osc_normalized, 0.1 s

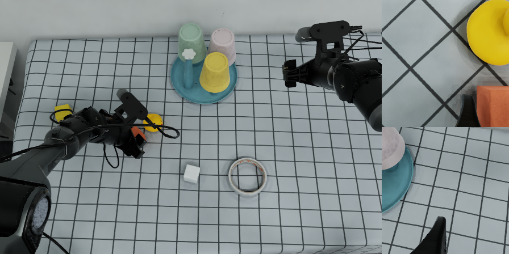R 457 -249 183, 64 6 -77, 9 -100 -1, 82. L 387 142 28, 27 -33 -90, -78 -63 0, 49. Camera 34 29 845, 41 -3 -91, -7 -100 0

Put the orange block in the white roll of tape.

[0.000, 0.000, 0.000, 0.000, 0.000, 0.000, -0.66, 0.000, 0.000, 0.000, 0.000, 0.000, 0.000, 0.18]
